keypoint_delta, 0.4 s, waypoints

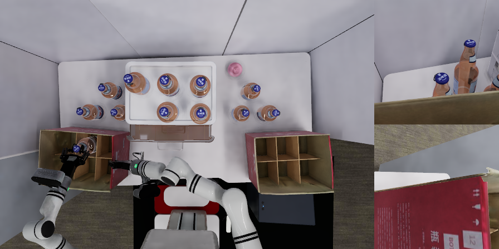R -320 1145 -180, -76 64 0, -64 -76 4, 23. L -457 1126 -121, 9 69 71, 99 0 -12, 27. Camera 1400, -3 100 -2, 100 3 0

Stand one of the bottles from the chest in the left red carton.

R500500500485483501515518499 L503526501475499503529499496
